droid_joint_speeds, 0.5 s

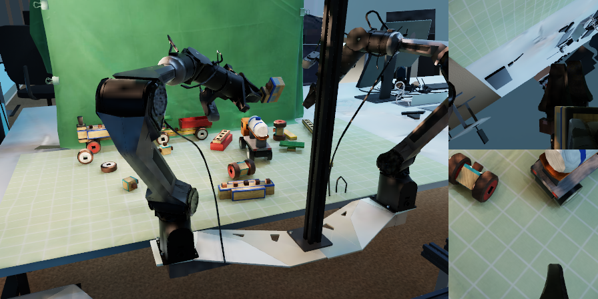R joints 21 58 -58 10 58 -27, 237 -174 243, 48 33 -81, 67 -73 10, 52. L joints -34 53 -48 -52 42 -80, 164 46 290, 31 -85 -42, 82 1 57, 17. Camera -689 424 499, 88 -31 -36, -33 -94 0

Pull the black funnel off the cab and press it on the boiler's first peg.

[0.09, -0.07, 0.09, 0.43, -0.08, -0.72, 0.48, 0.01, 0.00, 0.00, 0.00, 0.01, 0.00, 0.98]
